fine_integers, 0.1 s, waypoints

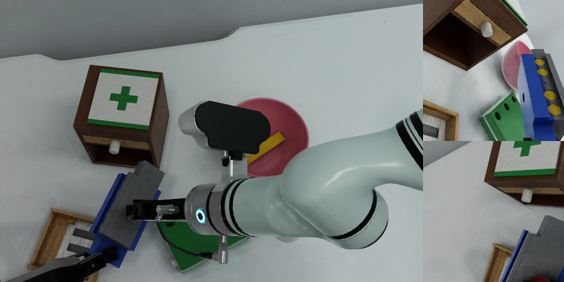R 315 54 158, 32 56 -76, 0 -81 -59, 22. L 278 116 119, 33 -83 -45, -33 -55 77, 19. Camera 96 1 806, 42 -8 -90, -18 -98 0
31481,5392,15805,-24821,1367,-4110,2170,27821,11574,11928,20824,-1633,5628,1885

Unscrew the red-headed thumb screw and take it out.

31497,5275,15931,-24782,-6925,-6680,0,27812,11620,11857,20835,-1498,5608,0
